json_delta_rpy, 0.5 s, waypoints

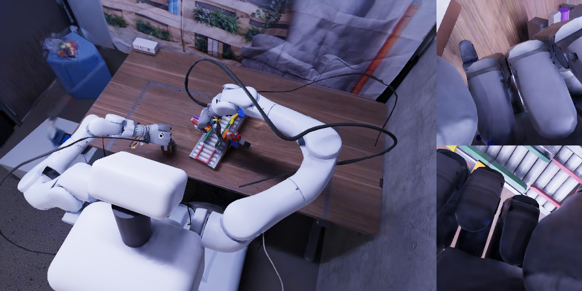R 447 -1 212, 19 -38 -91, -39 -87 28, 78, tips -62 -119 241, -57 -213 241, -19 -136 143, 4 -133 146, 21 -137 140. L 418 239 76, 61 29 -73, 45 -89 2, 50, tips -86 136 218, -86 197 218, -35 142 113, -14 142 110, 7 145 107. Camera -170 -242 1221, 48 18 -86, 34 -94 0

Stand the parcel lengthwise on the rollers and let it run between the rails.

{"right": {"rotation": {"roll": 0.0, "pitch": -0.1, "yaw": 0.0}, "grip": 0.84, "thumb": {"thumb_x": 0.1, "thumb_y": -0.6, "thumb_z": 0.1}, "index": {"index_x": 0.4, "index_y": 1.0, "index_z": 0.2}, "middle": {"middle_x": 0.1, "middle_y": 0.1, "middle_z": 0.2}}, "left": {"position": {"x": 17.9, "y": 42.7, "z": 59.9}, "rotation": {"roll": 0.6, "pitch": -0.2, "yaw": 0.1}, "grip": 0.57, "thumb": {"thumb_x": 0.2, "thumb_y": 0.4, "thumb_z": 0.0}, "index": {"index_x": 0.2, "index_y": -0.4, "index_z": 0.0}, "middle": {"middle_x": 0.1, "middle_y": -0.1, "middle_z": 0.2}}}
